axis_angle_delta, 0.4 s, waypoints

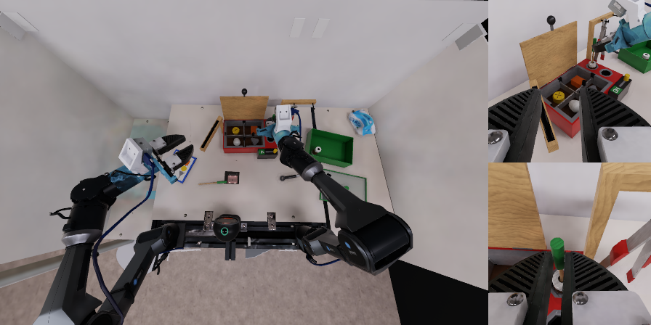R 463 -142 145, 81 8 -58, 11 -99 1, 9. L 295 164 267, 67 -69 -28, -71 -70 -1, 32. Camera 115 -16 691, 28 -1 -96, 2 -100 1

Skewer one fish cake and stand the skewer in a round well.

right position: 0.0 -0.2 -0.8; rotation: 0.29 0.26 -0.92 0.8; gripper: 0.0
left gripper: 3.2
